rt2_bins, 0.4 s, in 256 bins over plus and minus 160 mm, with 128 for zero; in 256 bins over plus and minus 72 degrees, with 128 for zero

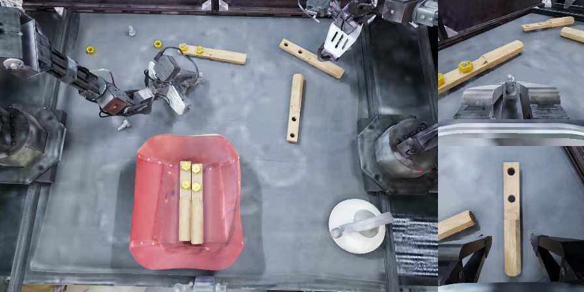R 264 -289 75, 12 22 -97, 86 -52 -1, 48. L 197 38 32, 57 -75 -35, -80 -60 0, 9. Camera -246 -27 831, 30 1 -95, 3 -100 0

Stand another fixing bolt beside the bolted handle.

0 128 128 128 128 128 128 60 128 128 124 128 128 128 255
